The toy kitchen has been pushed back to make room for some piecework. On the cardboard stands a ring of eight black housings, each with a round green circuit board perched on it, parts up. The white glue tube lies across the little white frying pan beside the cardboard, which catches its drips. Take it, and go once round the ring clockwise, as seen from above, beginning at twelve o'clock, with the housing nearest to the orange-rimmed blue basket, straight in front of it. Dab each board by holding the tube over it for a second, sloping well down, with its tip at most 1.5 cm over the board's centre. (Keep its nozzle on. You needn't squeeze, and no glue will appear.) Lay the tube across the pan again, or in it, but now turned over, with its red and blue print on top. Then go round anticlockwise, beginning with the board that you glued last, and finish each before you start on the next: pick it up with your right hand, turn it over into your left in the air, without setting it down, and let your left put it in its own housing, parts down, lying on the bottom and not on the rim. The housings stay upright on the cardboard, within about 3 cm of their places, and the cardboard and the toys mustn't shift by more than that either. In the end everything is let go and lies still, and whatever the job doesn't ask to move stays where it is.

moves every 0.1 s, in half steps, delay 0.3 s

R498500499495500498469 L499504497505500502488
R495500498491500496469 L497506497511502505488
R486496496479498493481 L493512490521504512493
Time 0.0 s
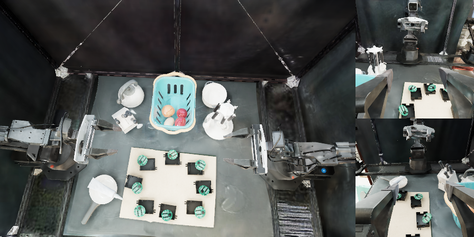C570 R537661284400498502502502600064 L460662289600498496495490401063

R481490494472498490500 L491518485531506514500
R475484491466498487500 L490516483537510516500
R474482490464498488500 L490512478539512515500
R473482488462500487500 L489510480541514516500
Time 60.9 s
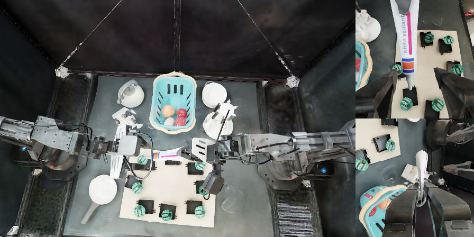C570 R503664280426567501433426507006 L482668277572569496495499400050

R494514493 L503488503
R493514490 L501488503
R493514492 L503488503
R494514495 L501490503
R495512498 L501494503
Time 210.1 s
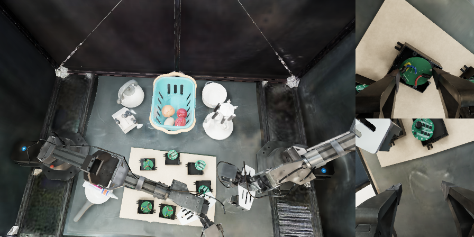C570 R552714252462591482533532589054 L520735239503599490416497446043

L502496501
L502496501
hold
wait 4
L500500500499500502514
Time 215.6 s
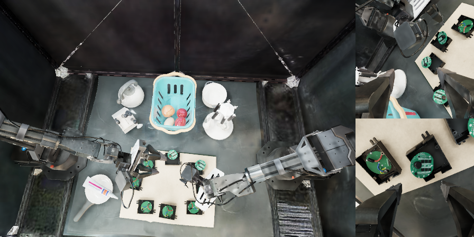C570 R532724254498600496553505585054 L491688274590542486458571443057

R498494505 L489510506506498483500
R498494505 L489508506509496475500
R498496504 L490512502510498478500
R497496501 L492520499508498486500
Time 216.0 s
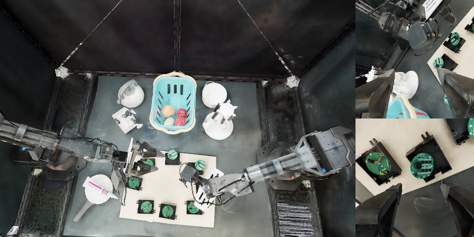C570 R532724254498600496553504585054 L490685277595529489470578445057

R497496501 L493524497
L494526493
L496528494502502505500
L496528494501502507500
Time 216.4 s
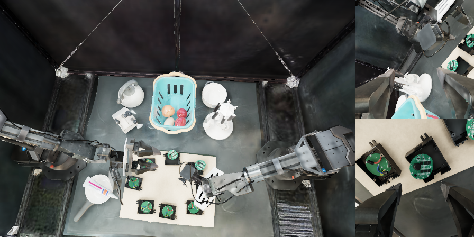C570 R531724255498600496554504584054 L489683279599515493483584448057

L496528494501502507500
L498520495
L497514497
L498506499
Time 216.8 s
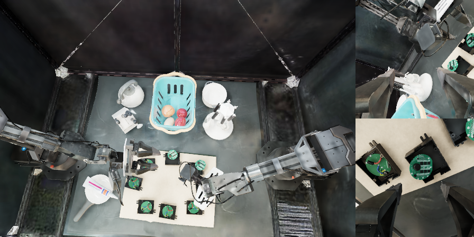C570 R531724255498600496554505584054 L489684278599515493483584448057

hold
hold
hold
R501510498
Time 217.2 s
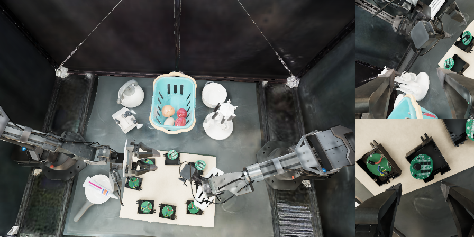C570 R531724255498600496554505584054 L489686278598517493482584449057

R500520500
R500536500
R504552500
R510556502
R512550503502500495500
R514544504502498495500
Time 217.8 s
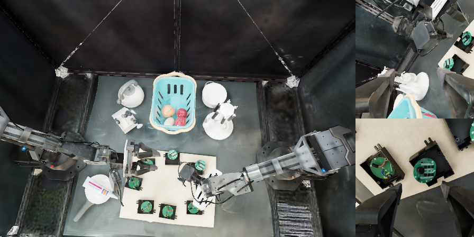C570 R529726254495600495554507584054 L489686278598517493482584449057

R514540504502500495500
R514536504502500495500
R514534504502500495500
R515530507502500495500
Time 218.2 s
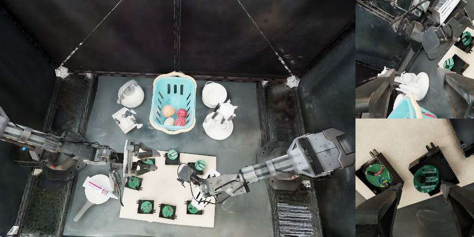C570 R529731254495600495554507584054 L489686278598517493482584449057

R515530505502500495500
R514530504502500495500
R514526504501500494500
R517522506501500492500
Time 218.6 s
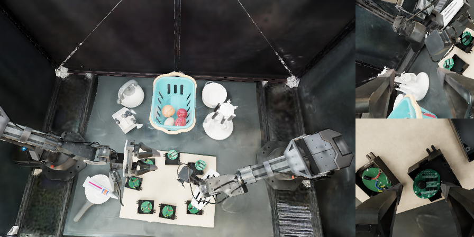C570 R529734254495600495554507584054 L489686278598517493482584449057

R515518505502500495500
R515516505502500495500
R515516505502500495500
R515516505502500495500
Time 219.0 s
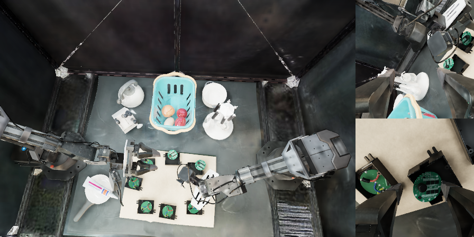C570 R529736254495600495553507584054 L489686278598517493482584449057

R512512503
R506508501
R504504500
hold
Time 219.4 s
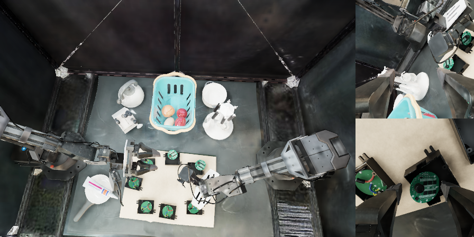C570 R530737255497600496553505585054 L489686278598517493482584449057

hold
hold
R500502500
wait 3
R500502500500500500478
R500502500500500500478
R500502500500500500487
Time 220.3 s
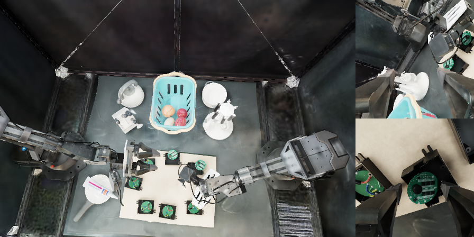C570 R530738255497600496553505584054 L489686278598517493482584449057

R500500500500500500494
R500500500500500500494
R500500500500500500494
R500490500500500500504
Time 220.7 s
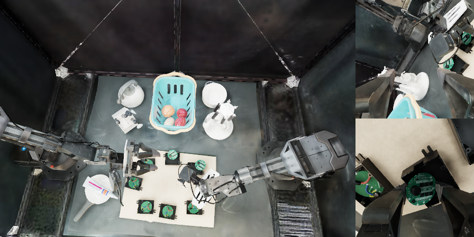C570 R530738255497600496553505585039 L489686278598517493482584449057

R500480500
R497456501497500501500
R490432502495502506500
R473418507491506516500
R456414515487510525500
R444418523483514534500
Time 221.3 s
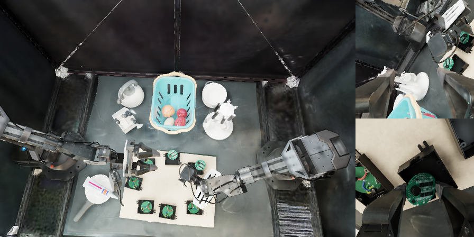C570 R532736255500600496554503584038 L489686278598517493482584449057

R436420526480516539500
R438426527481516542500
R443432529481514542500
R447436526485514544500
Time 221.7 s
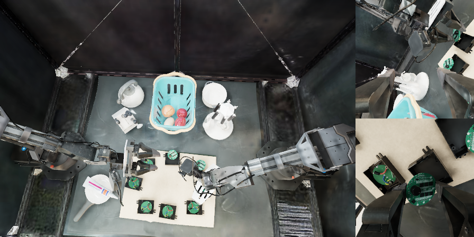C570 R526724258486598489558517580038 L489686278598517493482584449057

R448436529487514544500
R451438526490514546500
R453440527493514545500
R455442526495514546500
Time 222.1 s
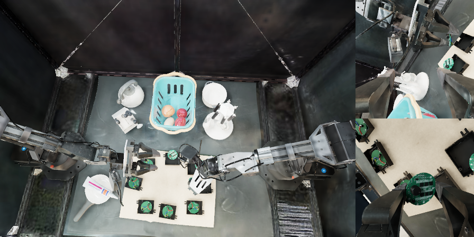C570 R516714262462590481558539571038 L489686278598517493482584449057

R456444529497514547500
R459446528501516547500
R462448527504516545500
R465450524504516545500
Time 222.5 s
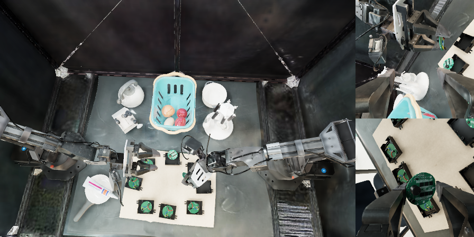C570 R509705266438577482551557565038 L489686278598517493482584449057

R468452518506514546500
R471454511506512546500
R474458510506512544500
R477464507511512544500
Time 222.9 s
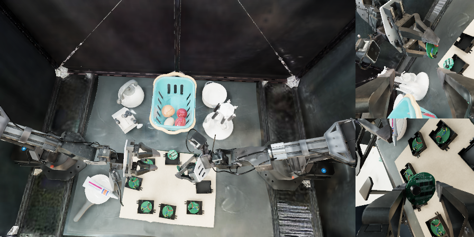C570 R502698271419558490541568561038 L489686278598517493482584449057

R480472506512514541500
R488482503510510526500
R489484504511510525500
R489484506514512528500
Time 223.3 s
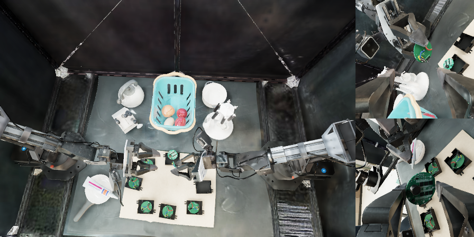C570 R498691274406535500528575560038 L489686278598517493482584449057

R492488503514510524500
R493488501518512523500
R492488503521516527500
R493488501524520530500
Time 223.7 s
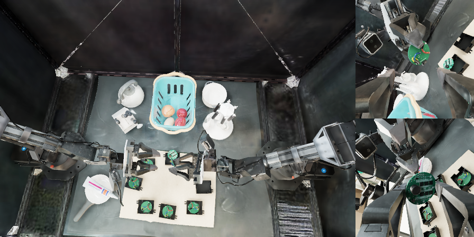C570 R496689275402519509520575563038 L489686278598517493482584449057

R495488502526522531500
R496486500528522530500
R495482498528524530500
R495482498526524529500 L501500498
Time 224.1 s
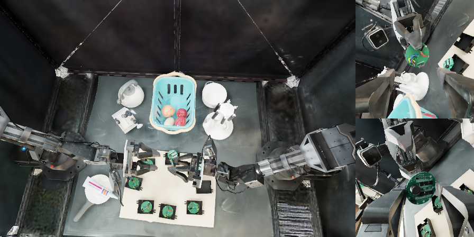C570 R495688276402502521516570570038 L489686278598517493482584449057

R496484494525524527500
R497486497519518522500
R498486495513514515500
R497488497507506510500
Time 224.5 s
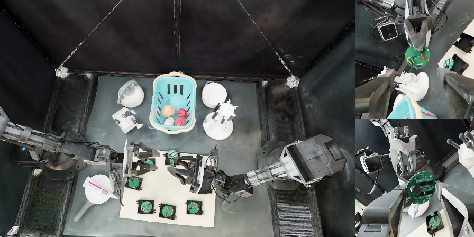C570 R495687277408482534516560578038 L489686278598517493482584449057

R496488494504502506500
R496490494
R496490494
R496490494
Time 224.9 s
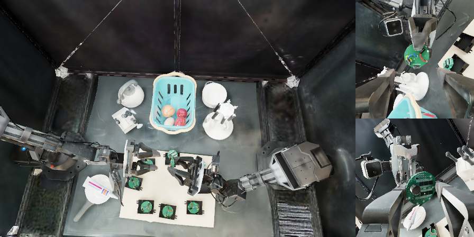C570 R496687277412473539518556581038 L489687278598517493481584449057

R498494495
R498494495
R499496497
hold
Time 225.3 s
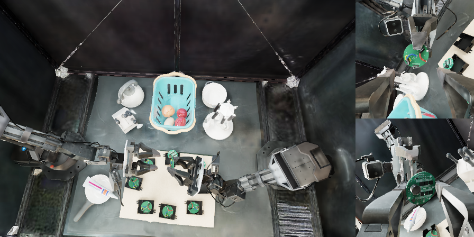C570 R495686277412472539518556581038 L489687278598517493482584449057

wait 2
L512502497
L524504495
L534500493
L536496494498500499500
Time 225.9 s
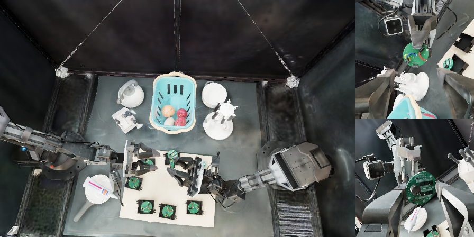C570 R495686276412471539518555581038 L489687278598517493481584449057

L533496495
L529496498
L525496498
L519494502
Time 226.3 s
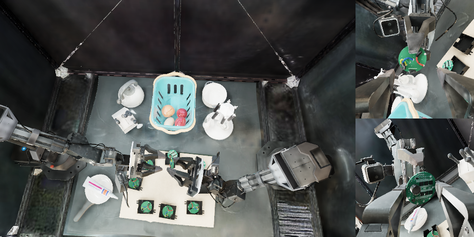C570 R495686276412471538518555581038 L493689277598518492480584449057

L519494502
L519494502
L521492503
L516490503
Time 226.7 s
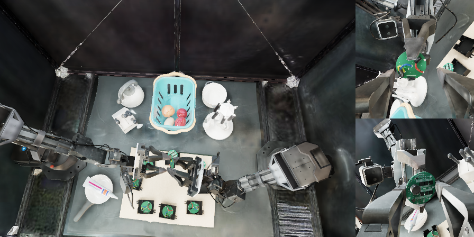C570 R495686276412471538518555581038 L497690276598519492480584449057

L512490503
L507488503
L506490505
L506490505
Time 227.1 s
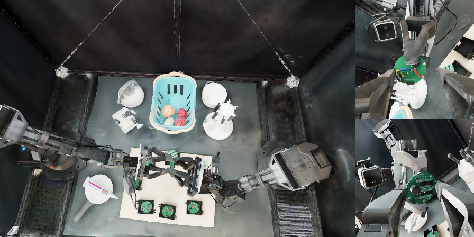C570 R495686276412471538517555581038 L499690275598519492479584449057

L506490505
L505494504
L502496505
L501496503
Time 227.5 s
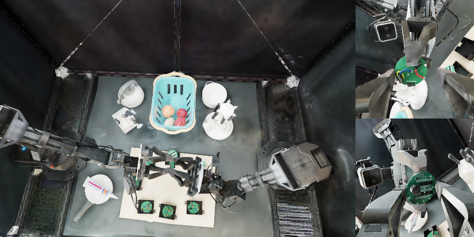C570 R495686276412471538517555581038 L499690275598518492480584449057

hold
hold
hold
hold
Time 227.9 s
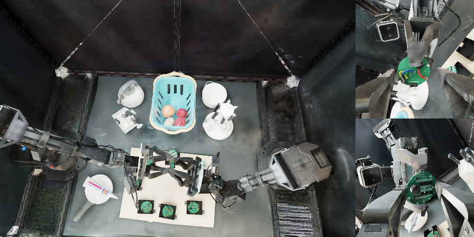C570 R495686276412471538517555581038 L500689276598518492481583448057

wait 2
L500500500502500501474
L498498499500500500474
L500498500500500500486
L498500499499500502490
L498500499499500502490
L497500501500500500490
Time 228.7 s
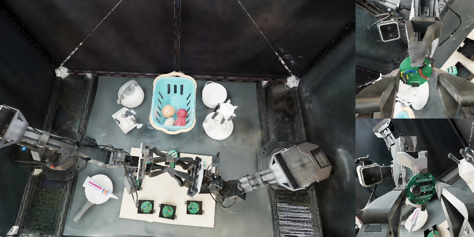C570 R495686276412471538517555581038 L500689276598518492481584449043

L499500502
hold
R500500500500500500517
R500500500500500500517
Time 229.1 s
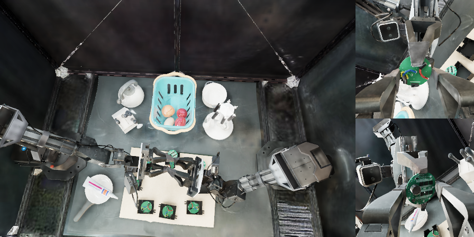C570 R495686276412471538517555581038 L500689276598519492480583448043

R500500500500500500512
hold
hold
hold
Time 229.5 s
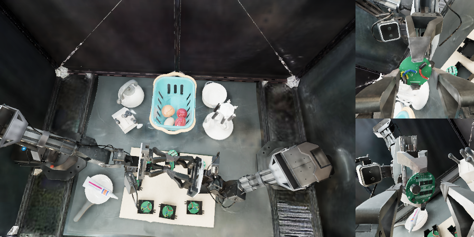C570 R495686276412471538517555581053 L500688276598518492481583448043

hold
R512506503
R523512502
R549524502
R568534500500496496500
R554528498500496496500
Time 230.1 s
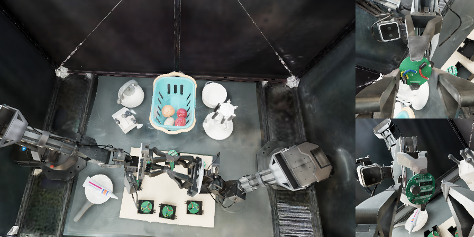C570 R496685277413470539517555581055 L500688276598518492481583448043

R554528502499490488500
R558532502497484483500
R560534498494476475500 L501502498498500505490
R555536494491472467500 L501502498497502512490
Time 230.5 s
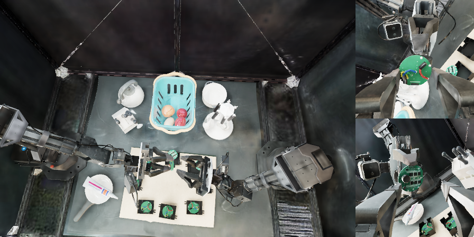C570 R504689277412472537517555582055 L500689276598518493481583448043

R553536495485472465500 L504500495492502523490
R554538498483474464500 L507498499489502530490
R552540501481478463500 L513500499488502536490
R553540500481478463500 L517500501487500538490
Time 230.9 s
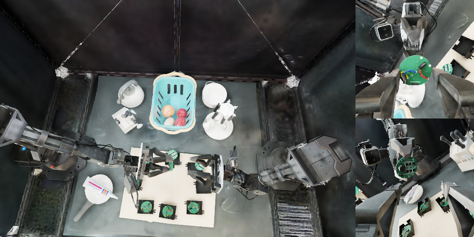C570 R514693276404486525513558581055 L499690275597524491475581448043

R554540498482478461500 L521504498488500541490
R556540497483480460500 L522508495488500541490
R561540496484482458500 L527518493489500543490
R562542495486482457500 L533526491491500544490
